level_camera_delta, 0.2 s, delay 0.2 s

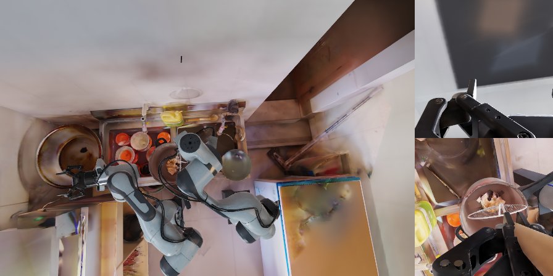R -47 973 64, -2 100 -8, -15 -8 -98, 11. L -646 903 -61, -94 -28 -18, 21 -7 -98, 87. Camera 1568, 3 99 17, 100 -3 0

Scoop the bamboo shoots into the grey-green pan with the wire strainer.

R492497502501498501489 L457491445500483501501
